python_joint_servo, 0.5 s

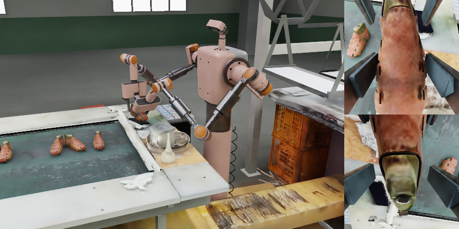R joints 165 -107 -104 -55 12 130 -72, 514 -86 185, 1 0 -100, 98 18 1, 71. L joints -131 -90 140 -100 -49 80 13, 497 -18 170, 12 -69 -71, -98 -18 1, 60. Camera 938 1743 827, -32 -88 -34, -94 34 0
right.servo_j([2.879, -1.867, -1.823, -0.967, 0.216, 2.269, -1.261])
right.gripper.move(0.071)
left.servo_j([-2.293, -1.565, 2.438, -1.750, -0.853, 1.395, 0.224])
left.gripper.move(0.060)

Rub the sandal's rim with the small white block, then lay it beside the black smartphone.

right.servo_j([2.844, -1.784, -1.699, -1.195, 0.091, 2.465, -1.462])
right.gripper.move(0.072)
left.servo_j([-2.297, -1.551, 2.431, -1.745, -0.881, 1.378, 0.208])
left.gripper.move(0.020)
